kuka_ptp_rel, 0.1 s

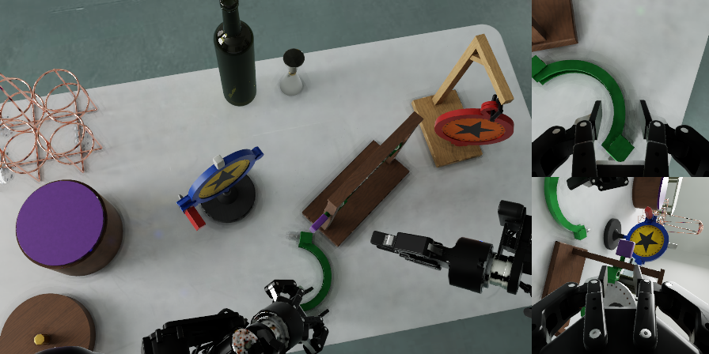R joints 32 -60 15 97 -45 18 21, 327 -173 167, 45 79 -42, 11 41 90, 35. L joints -46 5 2 -93 -69 28 -27, 253 -63 29, 26 -56 -79, -90 -43 0, 45. Camera 202 34 1011, 29 -4 -96, -14 -99 0

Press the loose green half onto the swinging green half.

R: GRIP(35.9)
L: PTP_REL {A1 -0.70, A2 -0.23, A3 1.53, A4 0.69, A5 -0.82, A6 -1.53, A7 0.04}
L: GRIP(45.7)
